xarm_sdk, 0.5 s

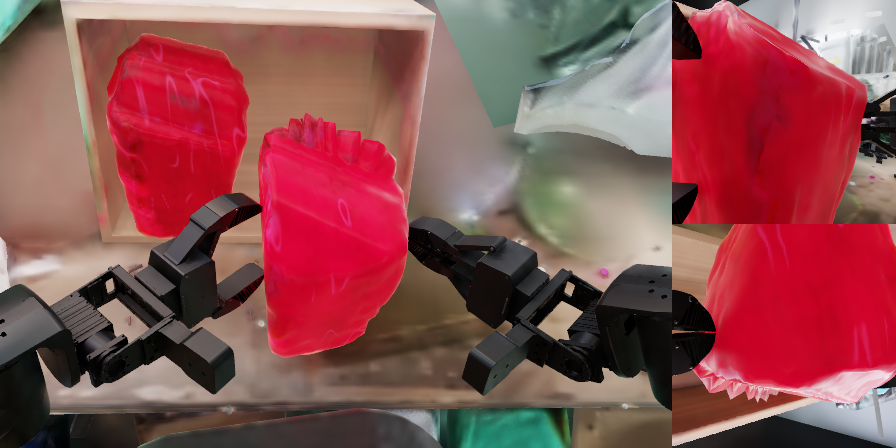R 526 -231 162, 79 60 -10, 15 -3 99, 0. L 554 -65 162, 55 -83 -11, -16 3 -99, 94. Camera -4 8 857, 62 -17 -77, -20 -98 5
right.set_servo_cartesian([526.1, -230.9, 162.4, 95.8, -6.7, 126.6])
right.set_gripper_position(0)
left.set_servo_cartesian([554.0, -64.8, 161.6, -96.4, -6.5, -145.5])
left.set_gripper_position(850)

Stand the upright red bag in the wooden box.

right.set_servo_cartesian([547.0, -209.4, 176.5, 94.2, -7.0, 128.0])
left.set_servo_cartesian([570.5, -85.4, 174.0, -95.0, -7.1, -150.0])
left.set_gripper_position(849)
